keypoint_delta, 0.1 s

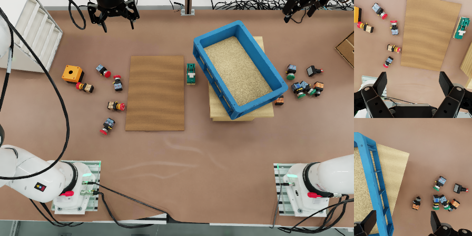R 429 635 590, 1 100 -3, 97 -1 26, 89. L -208 594 517, -2 100 -6, 99 3 15, 89. Camera 1036, -2 95 31, 100 2 0

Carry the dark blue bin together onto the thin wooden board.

R473507475497500496501501514 L589510481503498518509503491
